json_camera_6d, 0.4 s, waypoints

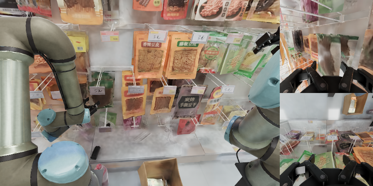R 567 -184 694, -9 48 88, -99 1 -11, 88. L -284 44 946, 58 -57 58, -81 -37 45, 77. Camera 1042, 6 -82 -57
{"right": {"position": [0.567, -0.184, 0.694], "rotation": [0.055, 0.880, -0.472, -0.994, 0.005, -0.106], "gripper": 0.088}, "left": {"position": [-0.284, 0.044, 0.946], "rotation": [0.040, 0.736, 0.675, -0.810, -0.372, 0.453], "gripper": 0.077}}

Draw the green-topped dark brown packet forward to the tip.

{"right": {"position": [0.567, -0.184, 0.694], "rotation": [0.055, 0.880, -0.472, -0.994, 0.005, -0.106], "gripper": 0.088}, "left": {"position": [-0.282, 0.044, 0.943], "rotation": [0.051, 0.736, 0.675, -0.775, -0.397, 0.492], "gripper": 0.039}}
